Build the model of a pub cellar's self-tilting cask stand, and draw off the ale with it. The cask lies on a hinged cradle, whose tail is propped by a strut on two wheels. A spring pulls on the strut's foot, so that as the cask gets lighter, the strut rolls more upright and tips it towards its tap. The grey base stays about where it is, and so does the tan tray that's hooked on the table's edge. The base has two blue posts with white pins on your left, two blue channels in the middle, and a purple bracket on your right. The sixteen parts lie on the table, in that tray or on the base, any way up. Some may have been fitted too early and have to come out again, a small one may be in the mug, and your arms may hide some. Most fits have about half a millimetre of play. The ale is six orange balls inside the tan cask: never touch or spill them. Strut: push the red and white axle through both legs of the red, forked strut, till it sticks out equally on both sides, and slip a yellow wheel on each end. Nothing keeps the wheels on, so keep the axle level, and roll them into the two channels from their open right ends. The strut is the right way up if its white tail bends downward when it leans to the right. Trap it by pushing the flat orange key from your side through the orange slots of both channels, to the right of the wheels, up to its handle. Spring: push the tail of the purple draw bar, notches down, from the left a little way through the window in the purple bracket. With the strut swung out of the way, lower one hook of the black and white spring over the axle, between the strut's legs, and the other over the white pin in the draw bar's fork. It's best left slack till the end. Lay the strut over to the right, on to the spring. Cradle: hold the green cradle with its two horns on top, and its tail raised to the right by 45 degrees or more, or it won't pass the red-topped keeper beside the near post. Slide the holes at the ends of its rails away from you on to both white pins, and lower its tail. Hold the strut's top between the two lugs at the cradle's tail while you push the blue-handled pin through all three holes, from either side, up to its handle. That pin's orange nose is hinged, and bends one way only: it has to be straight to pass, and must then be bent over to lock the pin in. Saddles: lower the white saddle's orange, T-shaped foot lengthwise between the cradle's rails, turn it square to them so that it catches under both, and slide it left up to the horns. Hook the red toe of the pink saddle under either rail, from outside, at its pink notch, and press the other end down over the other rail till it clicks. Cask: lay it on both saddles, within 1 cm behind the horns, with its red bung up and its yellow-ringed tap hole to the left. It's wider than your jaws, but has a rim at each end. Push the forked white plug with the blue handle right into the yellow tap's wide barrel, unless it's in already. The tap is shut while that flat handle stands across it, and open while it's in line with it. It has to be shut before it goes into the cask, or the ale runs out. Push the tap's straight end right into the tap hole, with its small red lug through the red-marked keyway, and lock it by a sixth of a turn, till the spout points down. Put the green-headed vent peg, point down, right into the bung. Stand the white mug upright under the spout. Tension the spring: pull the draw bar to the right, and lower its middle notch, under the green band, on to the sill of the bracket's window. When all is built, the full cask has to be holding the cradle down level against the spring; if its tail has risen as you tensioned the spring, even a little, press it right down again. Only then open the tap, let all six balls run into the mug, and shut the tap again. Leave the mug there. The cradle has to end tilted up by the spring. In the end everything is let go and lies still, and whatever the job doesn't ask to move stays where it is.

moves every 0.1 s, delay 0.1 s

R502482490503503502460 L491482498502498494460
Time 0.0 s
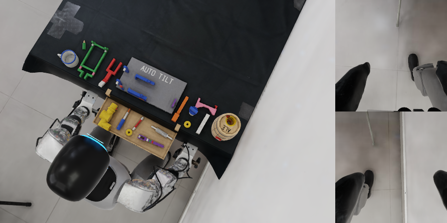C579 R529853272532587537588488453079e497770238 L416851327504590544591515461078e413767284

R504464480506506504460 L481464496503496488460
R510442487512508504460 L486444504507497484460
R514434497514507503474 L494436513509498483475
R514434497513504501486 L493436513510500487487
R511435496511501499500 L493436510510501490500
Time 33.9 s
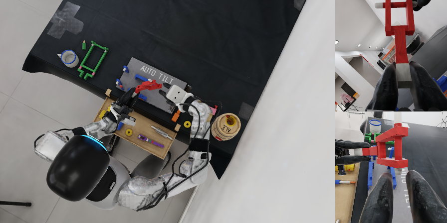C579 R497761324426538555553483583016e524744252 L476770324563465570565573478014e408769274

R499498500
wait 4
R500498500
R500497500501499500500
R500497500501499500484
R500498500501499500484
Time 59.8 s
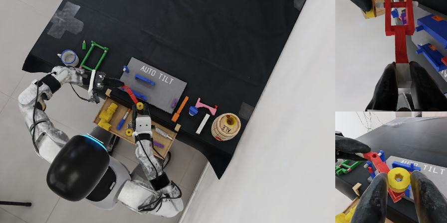C579 R478772311488521597599513509025e506766226 L463775329597520487484594530014e396742306

R498501500
hold
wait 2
R500500498501500501490
R500500497502500502490
R500499498
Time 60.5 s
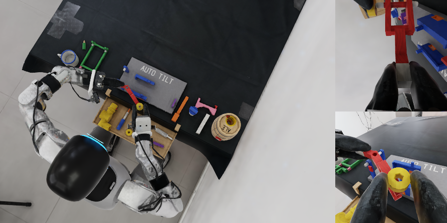C579 R478772311488520597599514509025e506766225 L463775329597520487484594530014e396742306

hold
hold
hold
hold
R500502500
R500503501
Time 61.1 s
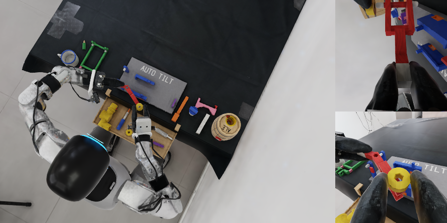C579 R478772311487519597598515510025e505766225 L463775329597520487484594530014e396742306

R500505501
R500505501
R500503500
hold
hold
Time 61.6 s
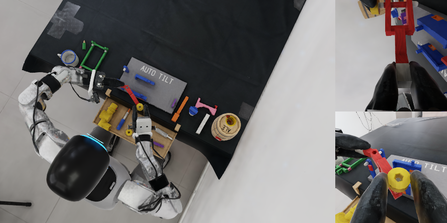C579 R478774311488519597598514510025e505766225 L463775329597520487484594530014e396742306

hold
R499503501
R499505502
R499505502
R499505502
R499505502
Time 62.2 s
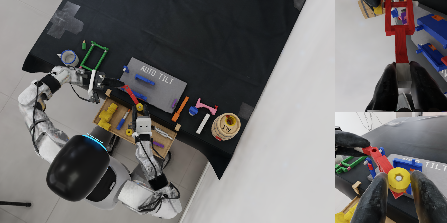C579 R478775311488520597598515509025e505767225 L463775329597520487484594530014e396742306

R499504502
R499502501
hold
hold
hold
